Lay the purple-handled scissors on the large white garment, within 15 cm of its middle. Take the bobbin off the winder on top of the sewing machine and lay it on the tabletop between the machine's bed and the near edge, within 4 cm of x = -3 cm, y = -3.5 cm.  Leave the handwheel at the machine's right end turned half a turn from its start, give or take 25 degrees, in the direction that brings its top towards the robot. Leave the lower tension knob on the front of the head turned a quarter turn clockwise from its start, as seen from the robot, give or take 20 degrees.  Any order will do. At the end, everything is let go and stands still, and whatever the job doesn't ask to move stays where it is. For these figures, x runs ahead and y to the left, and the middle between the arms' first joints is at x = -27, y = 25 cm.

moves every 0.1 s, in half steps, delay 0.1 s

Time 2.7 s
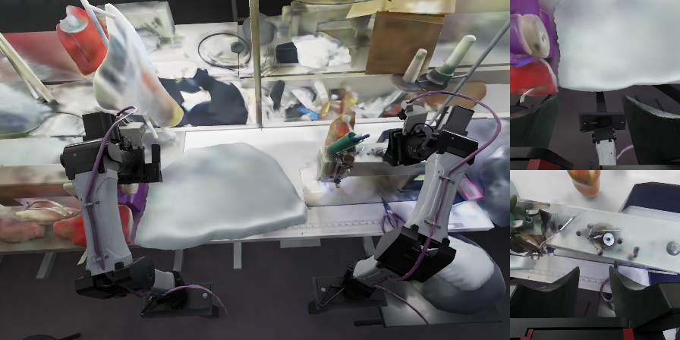C557 R601665368483572567597501523039 L419657345499587549600500503087

R511502526512488507500
R508498523511490505500
R507496520511490505500
R506496518509492504500
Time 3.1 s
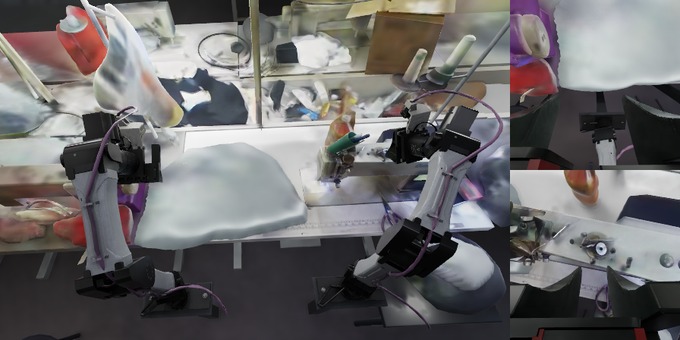C557 R604666372479568570596501527035 L419657345499587549600500503087

R509496519509492504500
R509494519512494503500
R507490516510494502500
R501490509507496503500
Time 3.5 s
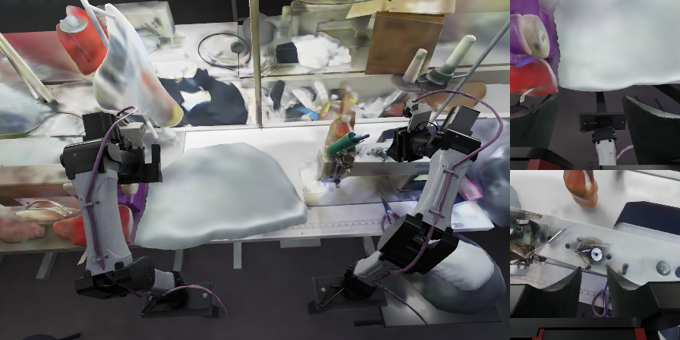C557 R605667374477566571595501530035 L419657345499587549600500503087

R500492506505496504500
R500492504
R500490504
R501488503
